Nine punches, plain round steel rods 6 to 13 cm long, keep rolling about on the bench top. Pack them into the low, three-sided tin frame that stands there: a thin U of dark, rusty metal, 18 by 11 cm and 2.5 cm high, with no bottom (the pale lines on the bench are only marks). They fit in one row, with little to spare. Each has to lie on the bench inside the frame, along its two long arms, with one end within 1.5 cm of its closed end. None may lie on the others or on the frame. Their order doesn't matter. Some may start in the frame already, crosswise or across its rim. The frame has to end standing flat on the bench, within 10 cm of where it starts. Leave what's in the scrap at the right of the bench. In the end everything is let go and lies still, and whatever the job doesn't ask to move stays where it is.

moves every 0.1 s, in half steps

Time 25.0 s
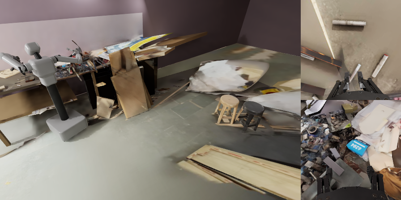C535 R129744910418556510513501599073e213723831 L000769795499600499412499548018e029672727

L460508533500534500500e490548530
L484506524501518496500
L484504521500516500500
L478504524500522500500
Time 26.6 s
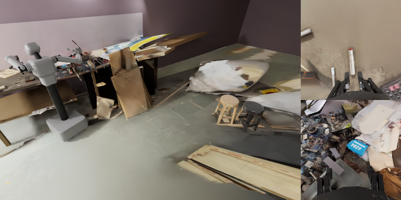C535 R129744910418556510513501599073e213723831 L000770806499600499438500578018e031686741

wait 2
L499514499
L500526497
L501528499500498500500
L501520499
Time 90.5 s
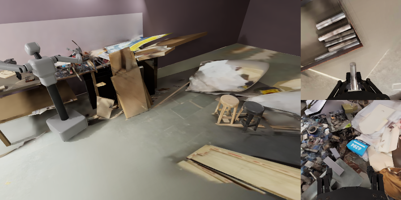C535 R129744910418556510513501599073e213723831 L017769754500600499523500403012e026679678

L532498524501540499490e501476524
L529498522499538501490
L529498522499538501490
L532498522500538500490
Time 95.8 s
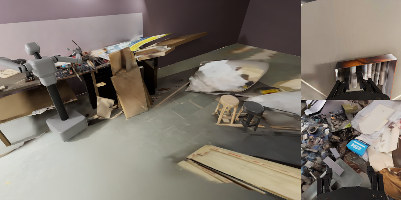C535 R129744910418556510513501599073e213723831 L043776770500600498416499445019e024673702

L490450515501494501500
L484466527501486501500
L474480542501474501500
L467488555503468503500
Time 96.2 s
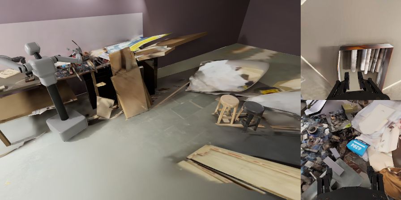C535 R129744910418556510513501599073e213723831 L039769776500600499425500434019e026669704

L465496559501466501500
L467500558500464500500e511490557
L467500558500464503500e513490557
L464500557500464503500
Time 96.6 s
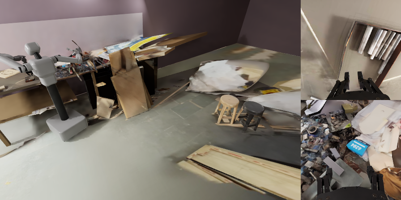C535 R129744910418556510513501599073e213723831 L034769786500600500442500418019e027668713

L465500556500464500500
L467502558501464501500
L468502559501466501500
L470502558500466500500
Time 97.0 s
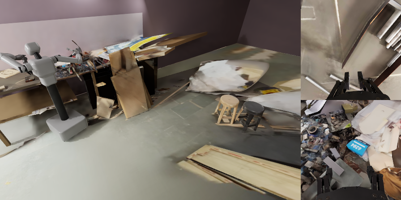C535 R129744910418556510513501599073e213723831 L027769799500600500469500405019e029671725

L468504559500464500500e518510558
L468504559501464501500e520514558
L464506557500464503500
L467508555499464501500
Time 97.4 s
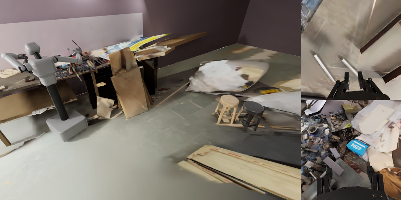C535 R129744910418556510513501599073e213723831 L021769809500600500493500400019e032674735

L481506535501480501500
L484504532501482501500
L483504537500478500500
L484506538500480500500
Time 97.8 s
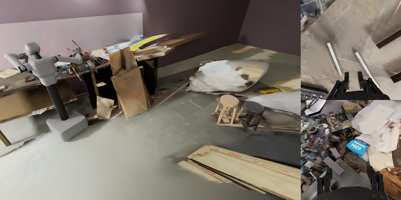C535 R129744910418556510513501599073e213723831 L016770817500600499512499401019e034679742

L491504523500488500500
L493502518500490500500
L491500520501488499500
L491502520503488500500
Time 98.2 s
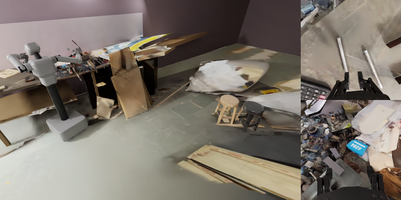C535 R129744910418556510513501599073e213723831 L014771821500600499520500402019e036682746

L491502517501490501500
L496502515500492500500
L496502515500492500500
L493502515500492500500
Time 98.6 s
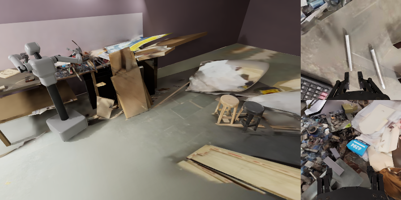C535 R129744910418556510513501599073e213723831 L013771824499600500526500404019e038685749

L496502513500494500500
L498502507
hold
hold
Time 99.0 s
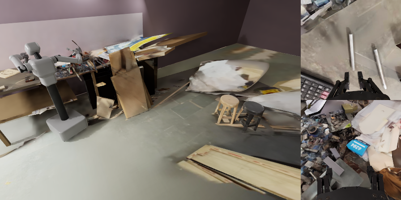C535 R129744910418556510513501599073e213723831 L012771825499600500528500404019e038686751

hold
L503516500
L501526499
L503528497
L503522497500498500500
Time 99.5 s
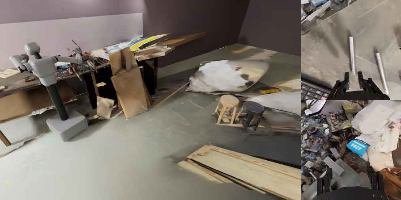C535 R129744910418556510513501599073e213723831 L013775825499600500529500404019e038688751

L501518499
L501516499
L500516500
L500516500
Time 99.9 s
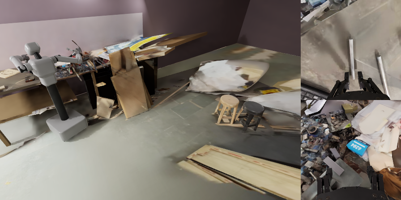C535 R129744910418556510513501599073e213723831 L013778824500600500529500404019e038689751

L500516500
L499510501e496514499
L499504501e496512499
L501504499
